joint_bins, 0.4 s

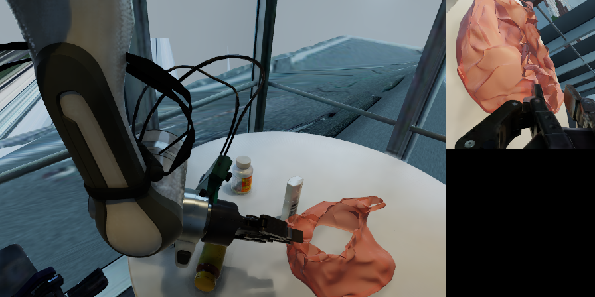R joints -6 20 -6 -146 -143 120 -61, 525 -234 118, 67 -69 -28, -27 -57 77, 30. Camera 143 -384 532, 66 55 -52, 66 -75 4

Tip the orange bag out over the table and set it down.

130 129 129 130 139 128 124 86
